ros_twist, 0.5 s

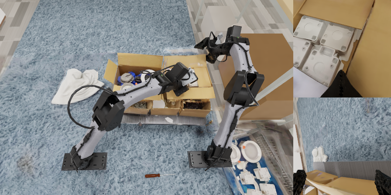R 565 -312 159, 49 58 -65, -21 -65 -73, 94. L 354 -197 127, 36 -60 -72, -91 -40 -11, 0. Camera -93 24 845, 47 -3 -88, -2 -100 2

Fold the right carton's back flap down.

right_twist: {linear: {x: -0.104, y: 0.013, z: 0.032}, angular: {x: -0.21, y: 0.13, z: -0.07}}
right_gripper: {position: 0.094}
left_twist: {linear: {x: 0.001, y: -0.001, z: 0.001}, angular: {x: -0.01, y: -0.01, z: 0.00}}
left_gripper: {position: 0.000}
